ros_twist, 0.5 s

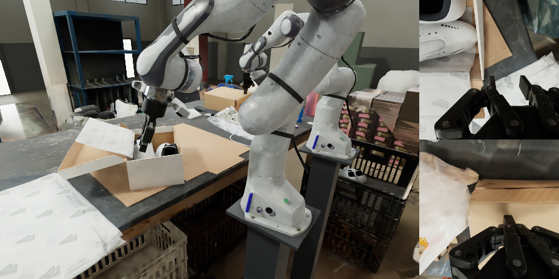R 647 -609 150, 17 -18 -97, 13 98 -16, 0. L 353 501 198, 20 28 -94, -80 59 0, 42. Camera -290 937 540, 58 -71 -39, -77 -64 1

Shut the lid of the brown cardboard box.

right_twist: {linear: {x: 0.000, y: -0.002, z: -0.003}, angular: {x: 0.00, y: 0.00, z: 0.00}}
right_gripper: {position: 0.000}
left_twist: {linear: {x: 0.000, y: 0.000, z: 0.000}, angular: {x: 0.00, y: 0.00, z: 0.00}}
left_gripper: {position: 0.042}
